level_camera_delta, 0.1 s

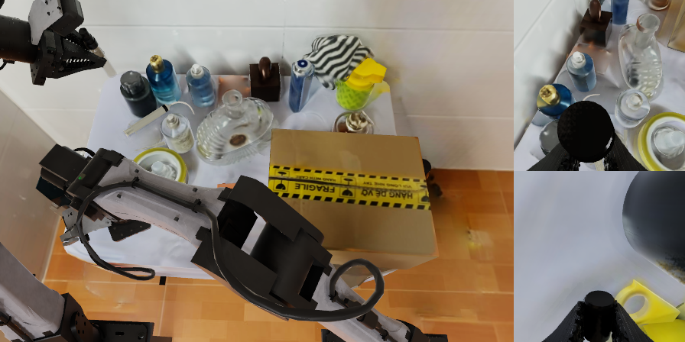R -250 662 221, -19 97 15, -42 -22 88, 19. L -263 444 415, 71 63 29, 33 7 -94, 17. Camera 678, -1 90 43, 100 1 0

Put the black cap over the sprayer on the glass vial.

R500500500500500500489 L500500500500500500486
